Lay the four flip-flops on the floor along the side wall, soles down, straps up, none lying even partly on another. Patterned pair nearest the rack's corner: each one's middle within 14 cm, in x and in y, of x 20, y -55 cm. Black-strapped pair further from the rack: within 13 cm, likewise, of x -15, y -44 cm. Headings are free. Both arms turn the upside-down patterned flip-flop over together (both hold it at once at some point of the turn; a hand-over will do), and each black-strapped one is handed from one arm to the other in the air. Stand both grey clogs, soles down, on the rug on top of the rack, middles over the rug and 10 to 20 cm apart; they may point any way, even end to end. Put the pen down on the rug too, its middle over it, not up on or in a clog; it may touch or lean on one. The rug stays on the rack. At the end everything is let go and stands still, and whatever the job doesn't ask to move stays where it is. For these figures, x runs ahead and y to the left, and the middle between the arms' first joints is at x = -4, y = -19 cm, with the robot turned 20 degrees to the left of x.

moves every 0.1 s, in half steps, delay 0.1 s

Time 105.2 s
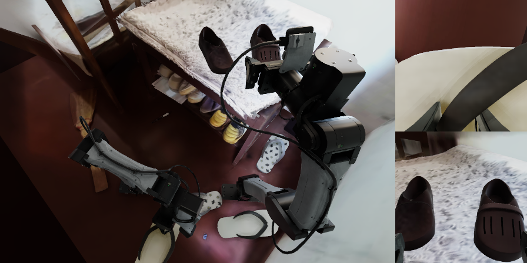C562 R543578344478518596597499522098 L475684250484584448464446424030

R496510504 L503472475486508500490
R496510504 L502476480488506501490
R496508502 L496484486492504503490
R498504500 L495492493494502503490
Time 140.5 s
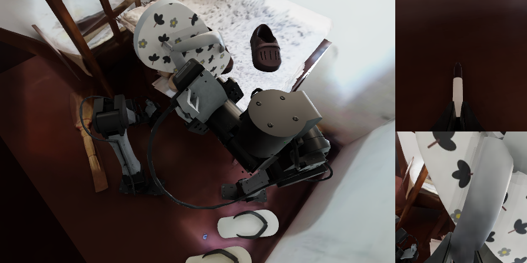C562 R496563313442502581568447550016 L454716392572548550557499418007

R592478550494518519490 L499520488492498503500
R595484553494520519490 L499520488492498503500
R604488560494524519490 L499520488492498503500
R590488546494518519490 L499522488492498503500
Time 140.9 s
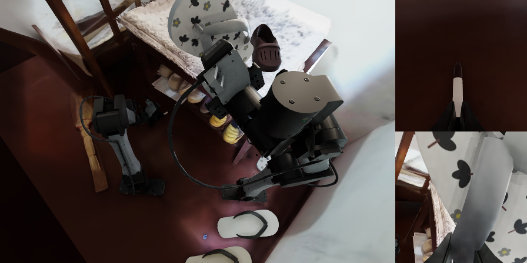C562 R507562322452502588575449542016 L454716392572548550557499418007

R589490538494518519490 L499520488492498503500
R589494536494522517490 L499520488492498503500
R593492535494524519490 L499520488492498503500
R585484524497518523490 L499520488492498503500
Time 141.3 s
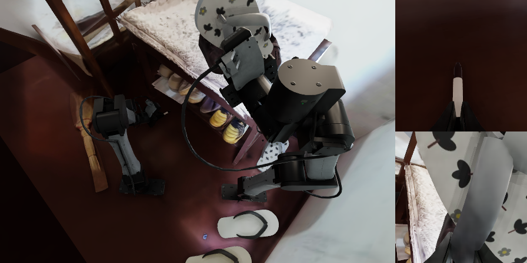C562 R517565330465505594580449532016 L454716392572548550557499418007

R582478515499516524490 L499520488492498503500
R577478507501514522490 L499520488492498503500
R575478503502514520490 L499520488492498503500
R570478500504512520490 L499520488492498503500
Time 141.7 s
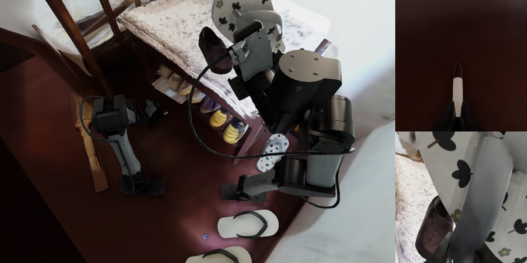C562 R524566335475507597584451525016 L454716392572548550557499418007

R566478496504510518490 L499520488492498503500
R558480495504508516490 L499522488492498503500
R550480496504508516490 L499520488492498503500
R548482494504506514490 L499520488492498503500
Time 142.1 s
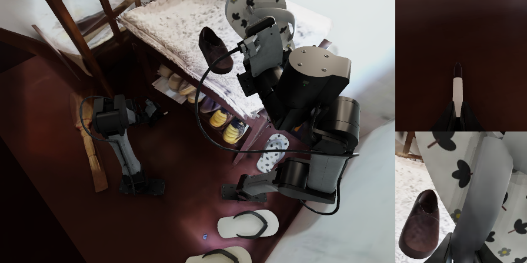C562 R530566337481507598586453520016 L454716392572548550557499418007

R548482494504508514490 L499520488492498503500
R545480491506506513490 L499520488492498503500
R539478487506504515490 L499520488492498503500
R536478484506502515490 L499520488492498503500
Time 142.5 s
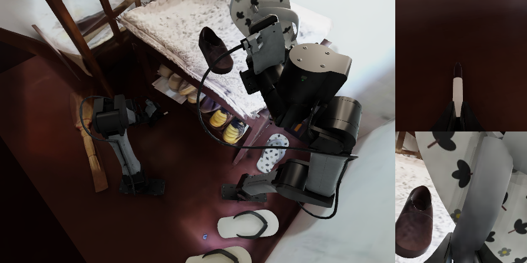C562 R532567339484508598586453518016 L454716392572548550557499418007

R534478484506502515490 L499520488492498503500
R536476484506502513490 L499520488492498503500
R536476484506504513490 L499520488492498503500
R536474484508504515490 L499522488492498503500
